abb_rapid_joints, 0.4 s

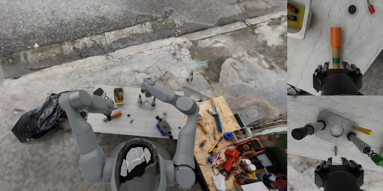R joints -143 -83 83 64 -27 33 -37, 629 6 304, 26 6 -96, -25 97 0, 31. L joints -59 -66 144 -104 -98 28 8, 369 318 253, -6 16 -99, -87 -50 -3, 46. Camera 61 -6 1553, 39 2 -92, 8 -100 1
T_ROB_R: MoveAbsJ [-142.7,-83.1,83.4,63.9,-26.7,33.1,-37.3], vmax, fine, tool0;
T_ROB_R: g_MoveTo 31.0;
T_ROB_L: MoveAbsJ [-58.6,-66.5,144.0,-104.5,-98.4,28.2,7.6], vmax, fine, tool0;
T_ROB_L: g_MoveTo 46.0;

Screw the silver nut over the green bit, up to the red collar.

T_ROB_R: MoveAbsJ [-146.2,-84.5,82.5,60.2,-29.9,32.4,-34.6], vmax, fine, tool0;
T_ROB_R: g_MoveTo 29.6;
T_ROB_L: MoveAbsJ [-65.6,-68.6,146.8,-108.5,-99.3,25.5,10.8], vmax, fine, tool0;
T_ROB_L: g_MoveTo 45.9;
